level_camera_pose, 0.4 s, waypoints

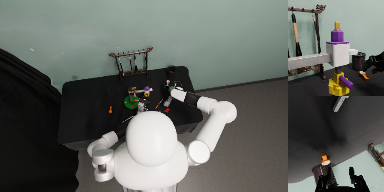R 174 1184 661, -22 73 64, -92 -37 11, 39. L -1 1173 560, 32 5 95, 95 3 -32, 14. Camera 1267, -2 90 43, 100 2 0
R543796415478573564408463511039 L500793390532505595595503468014

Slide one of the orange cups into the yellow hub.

R550803430510576564401501515041 L500793390533505594594503467000
